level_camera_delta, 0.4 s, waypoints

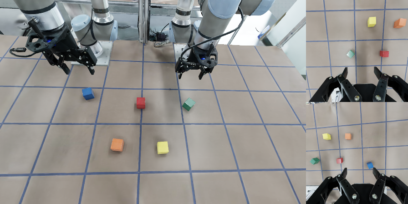R -242 387 336, 6 100 -5, -100 6 2, 88. L 190 453 391, 0 100 0, -100 0 -2, 87. Camera 707, 5 87 50, 100 -6 0

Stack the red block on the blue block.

R618621497504496504500 L500500500500500500499
